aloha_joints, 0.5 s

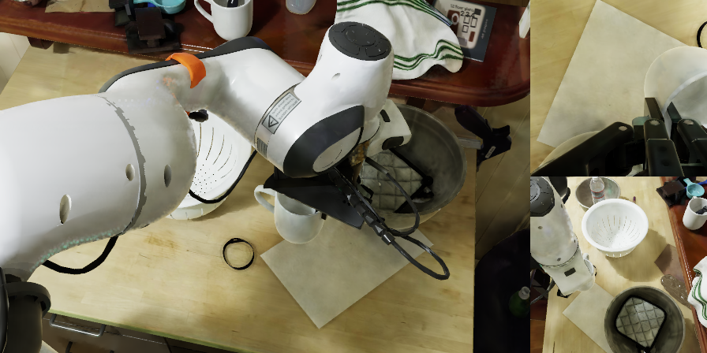R joints -13 -13 -16 -134 -4 120 -20, 405 -226 238, -3 2 -100, 12 99 2, 7. Camera -53 -310 1025, 51 20 -84, 37 -93 0
[-0.222, -0.224, -0.277, -2.336, -0.068, 2.098, -0.343, 0.08]

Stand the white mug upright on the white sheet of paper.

[-0.269, -0.052, -0.323, -2.444, -0.024, 2.407, -0.228, 0.00]
